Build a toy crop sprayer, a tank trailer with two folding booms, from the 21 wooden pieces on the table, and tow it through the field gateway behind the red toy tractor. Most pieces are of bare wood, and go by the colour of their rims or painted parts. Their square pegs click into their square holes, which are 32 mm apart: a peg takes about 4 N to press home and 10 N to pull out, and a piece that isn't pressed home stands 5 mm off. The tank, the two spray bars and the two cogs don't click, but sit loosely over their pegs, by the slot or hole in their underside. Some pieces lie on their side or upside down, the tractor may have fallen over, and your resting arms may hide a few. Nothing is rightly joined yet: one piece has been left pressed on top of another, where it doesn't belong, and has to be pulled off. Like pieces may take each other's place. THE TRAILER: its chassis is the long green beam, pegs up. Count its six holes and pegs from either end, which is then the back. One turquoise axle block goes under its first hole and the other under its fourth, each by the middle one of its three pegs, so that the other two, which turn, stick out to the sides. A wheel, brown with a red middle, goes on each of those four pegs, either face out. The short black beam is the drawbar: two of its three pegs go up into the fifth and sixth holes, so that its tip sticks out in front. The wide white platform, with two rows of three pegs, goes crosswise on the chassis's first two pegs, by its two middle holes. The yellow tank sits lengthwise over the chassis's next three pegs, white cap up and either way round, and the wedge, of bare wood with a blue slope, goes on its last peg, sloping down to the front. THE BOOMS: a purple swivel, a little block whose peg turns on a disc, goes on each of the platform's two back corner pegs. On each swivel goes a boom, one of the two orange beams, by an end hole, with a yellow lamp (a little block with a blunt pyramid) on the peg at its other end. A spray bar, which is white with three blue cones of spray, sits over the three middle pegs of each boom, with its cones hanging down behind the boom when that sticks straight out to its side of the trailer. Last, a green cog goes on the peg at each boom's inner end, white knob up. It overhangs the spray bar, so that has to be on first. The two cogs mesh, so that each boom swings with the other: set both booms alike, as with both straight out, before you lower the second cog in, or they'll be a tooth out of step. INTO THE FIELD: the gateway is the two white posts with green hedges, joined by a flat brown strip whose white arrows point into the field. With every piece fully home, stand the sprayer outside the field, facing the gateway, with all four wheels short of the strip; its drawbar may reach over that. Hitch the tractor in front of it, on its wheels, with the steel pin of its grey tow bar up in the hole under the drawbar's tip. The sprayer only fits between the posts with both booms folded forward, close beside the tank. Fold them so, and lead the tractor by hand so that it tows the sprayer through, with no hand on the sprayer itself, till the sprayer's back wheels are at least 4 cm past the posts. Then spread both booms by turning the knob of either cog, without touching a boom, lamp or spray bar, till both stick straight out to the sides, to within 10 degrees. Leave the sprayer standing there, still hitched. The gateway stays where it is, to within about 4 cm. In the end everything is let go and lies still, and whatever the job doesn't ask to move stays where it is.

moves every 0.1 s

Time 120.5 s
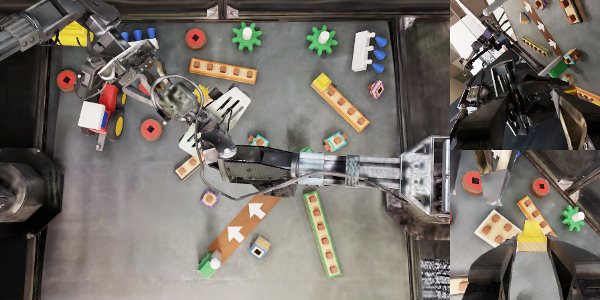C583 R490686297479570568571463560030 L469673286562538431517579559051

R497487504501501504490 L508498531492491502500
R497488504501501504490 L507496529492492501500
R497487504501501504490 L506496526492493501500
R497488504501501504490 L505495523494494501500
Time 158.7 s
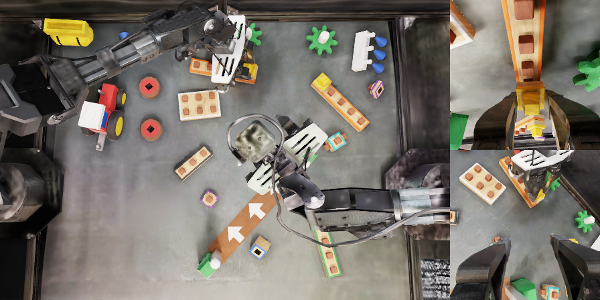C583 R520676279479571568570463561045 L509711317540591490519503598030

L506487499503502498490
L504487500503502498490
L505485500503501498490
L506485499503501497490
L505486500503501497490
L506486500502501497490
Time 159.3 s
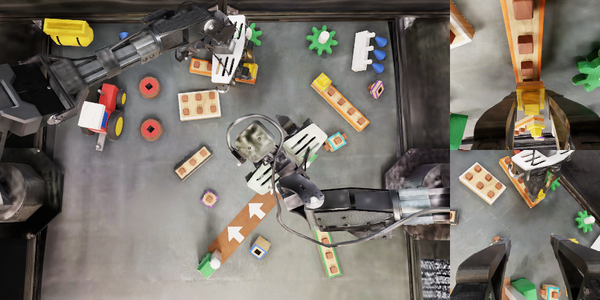C583 R520676279479571568570463561045 L509712317540591490518503598030

L505487499502501498490
L505487499502502498490
L504486501503501498490
L506486500503501497490
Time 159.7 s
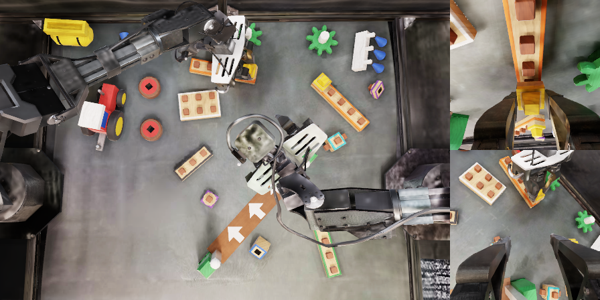C583 R520676279479571568570463561045 L509712317540591490519503598030

L505486501503501497490
L506486499503502498490
L506486499503502498490
L505486500502501498490
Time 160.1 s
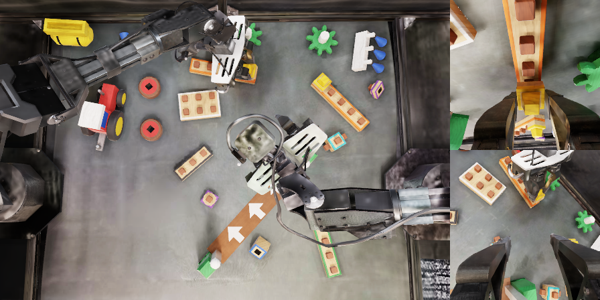C583 R520676279479571568570463561045 L509712317540591490519503598030

L507485500503502497490
L507486500503501497490
L507486500503501497490
L506486501503501497490
L507485500503502497490
L506485501503501497490
L506484501503501497490
L506484501503501497490
L506484500503502497490
L506484500503501497490
L506485499502501497490
L505488497502502497490
L505487496502502497490
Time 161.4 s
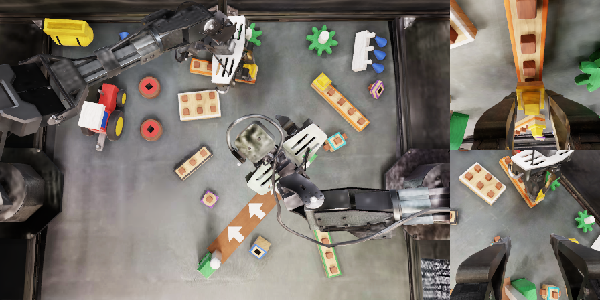C583 R520676279479571568570463561045 L509712316540591489519504598030

L504486498503502498490
L505486498503502498490
L505486497503502498490
L505486498503502498490
L505486498503502497490
L504486498503502498490
L505487498503502498490
L504487498503502498490
L505487498503502498490
L505487498502502498490
L506486497503502498490
L506486498503502497490
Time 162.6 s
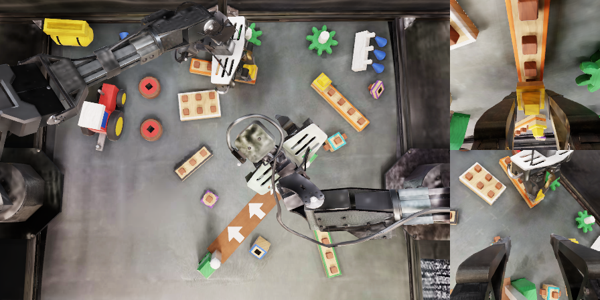C583 R520676279479571568570463561045 L509712316540591489519504598030

L506486499503502497490
L506486498503502497490
L505486499503502498490
L505487498502501498490
L505486499503502498490
L505487499503502498490
L506487498503502498490
L505487499503502498490
L505487498503502498490
L506485499503502497490
L506485499503501497490
L506486499503501497490
L505487497503502498490
L505487498503502498490
L505485498503502498490
L505487498502502498490
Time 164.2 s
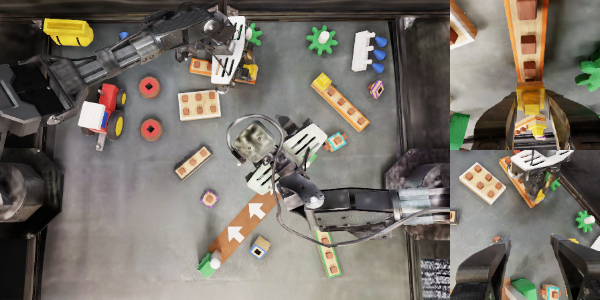C583 R520676279479571568570463561045 L509712316540591489519503598030

L506485498503502497490
L506486499503501497490
L506486498503502497490
L505487498502502498490
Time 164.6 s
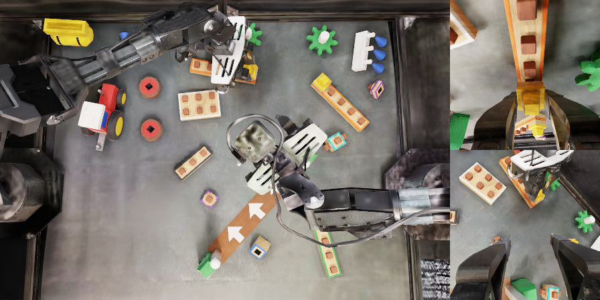C583 R520676279479571568570463561045 L509712316540591489519503598030

L505488497502502498490
L504487498502502498490
L506485499503501497490
L505486499503502498490
L505486499503502498490
L505487498503502498490
L506487499503501497490
L507486499503501497490
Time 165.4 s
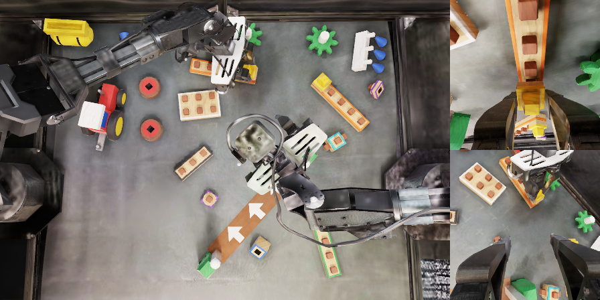C583 R520676279479571568570463561045 L509712316540591489519503598030

L505486498502501498490
L504486499503502498490
L506486499503502498490
L506486499503502497490
L506486498503502497490
L507483500503501497490
L506480502503501497490
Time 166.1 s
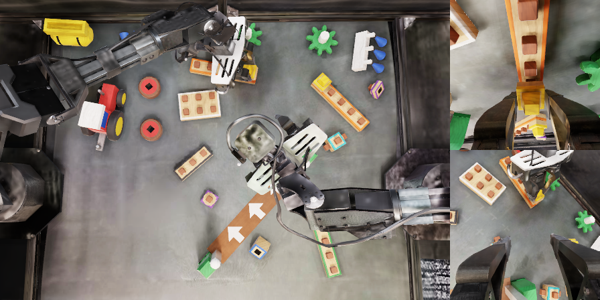C583 R520676279479571568570463561045 L509712316540591489519504598030

L507480501504501497490
L507481502504501497490
L508482501504501497490
L509481501505501497490
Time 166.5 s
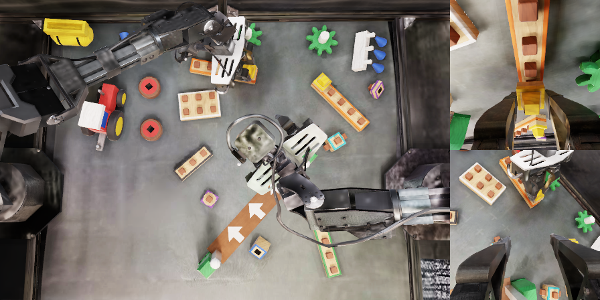C583 R520676279479571568570463561045 L509712316540591489519503598030

L508481501504501497490
L508481501504501496490
L508481500503502496490
L507481501503501497490
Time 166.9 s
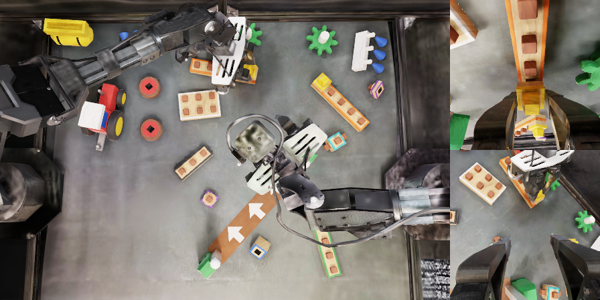C583 R520676279479571568570463561045 L509711316540591490519503598030

L507480501504501497490
L508481502504501496490
L508482501504501496490
L507481502504502496490
